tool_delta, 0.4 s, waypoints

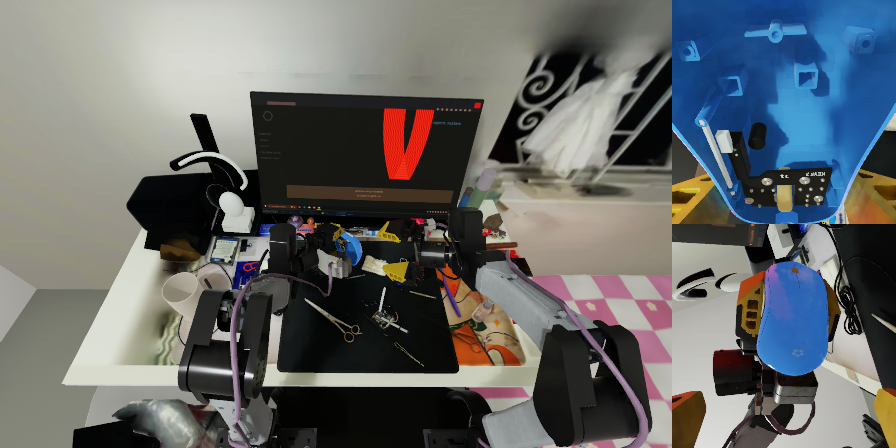R 115 590 410, -91 32 28, 22 92 -34, 90. L 15 645 475, 78 24 58, 6 90 -44, 57. Camera 812, 0 77 64, 100 -1 0

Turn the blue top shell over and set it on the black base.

R503487512510496503499 L517472493514513506496
